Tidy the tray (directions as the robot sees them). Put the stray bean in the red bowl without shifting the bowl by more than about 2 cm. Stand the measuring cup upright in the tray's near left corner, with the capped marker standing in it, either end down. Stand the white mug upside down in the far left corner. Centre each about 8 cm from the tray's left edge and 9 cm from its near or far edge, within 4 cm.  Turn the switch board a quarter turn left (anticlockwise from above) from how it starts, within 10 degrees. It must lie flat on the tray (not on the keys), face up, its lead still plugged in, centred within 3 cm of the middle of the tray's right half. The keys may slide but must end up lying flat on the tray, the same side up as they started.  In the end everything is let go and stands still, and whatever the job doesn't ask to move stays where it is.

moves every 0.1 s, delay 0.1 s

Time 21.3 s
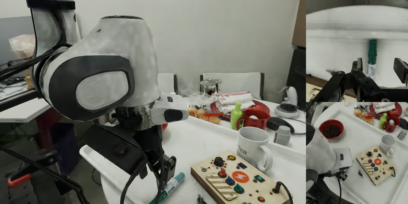C523 R496589332505600506427500569055e462423310

R501503502
R500502500
hold
hold
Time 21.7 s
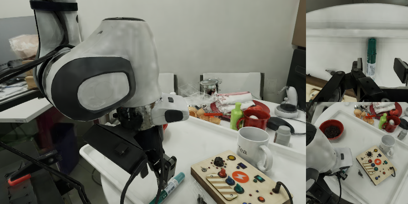C523 R496590332504600506428499570055e463424311

hold
hold
hold
R500511500500499499487
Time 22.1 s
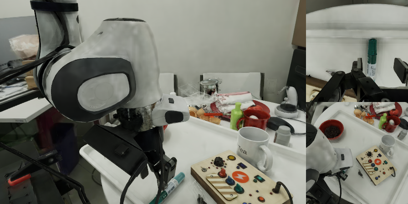C523 R496590332504600506428499570054e464425311

R501523500500499499487
R502536500500498498490
R503546499500497498500
R503545498500497498500
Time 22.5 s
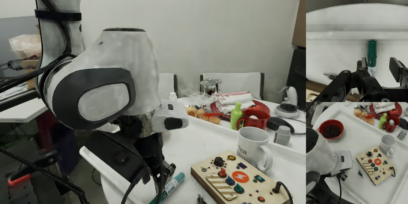C523 R495598333505600507428498570042e468431314

R504539498499497498500
R505527498
R505516498
R505507499
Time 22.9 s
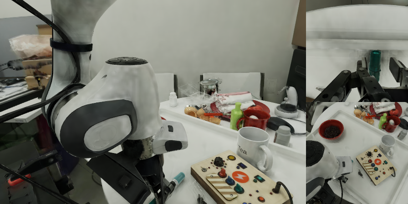C523 R495606333504600507428498569042e474439317

R504502498
R504499498
R503499497
R503499497
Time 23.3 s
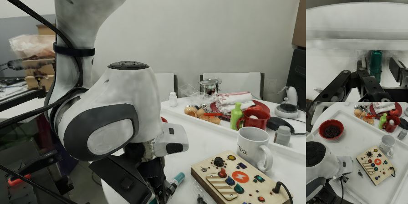C523 R496606333505600507428499569042e474440318

R502499498
hold
hold
R499500499500500500460
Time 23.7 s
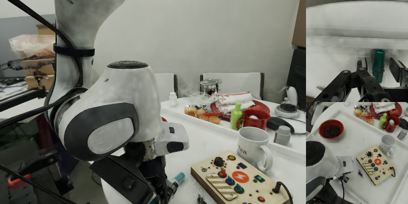C523 R497606333506600506427500568042e474440319

R499500498500501500460
R499500498500501500461
R498500499501500500472
R498500500501500501480
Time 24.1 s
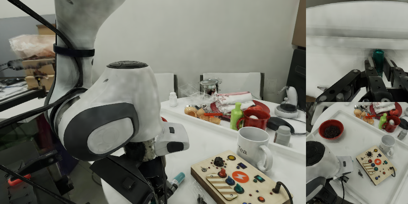C523 R497606332507600506427501568020e474440319

R498500500500500501480
R498493501499500501480
R497487502498499502490
R494474506494497503490
R490462509490495505490
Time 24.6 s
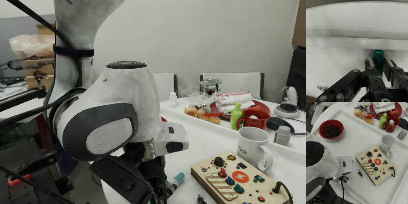C523 R496606332506600506426501568020e471438321

R486450515485493507490
R482441520482492508490
R478437524479491509490
R474436526477491510490
